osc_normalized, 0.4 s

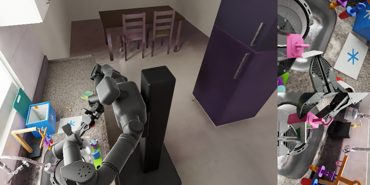R 355 -52 127, 74 52 -43, 58 -82 0, 6. L 358 28 131, 20 -47 -86, -92 -40 1, 47. Camera 96 690 1164, -19 -70 -69, -96 26 0

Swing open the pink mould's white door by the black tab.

[-0.030, -0.008, 0.004, 0.004, -0.008, -0.169, 1.00, -0.019, 0.004, 0.005, 0.001, -0.010, 0.166, 0.98]
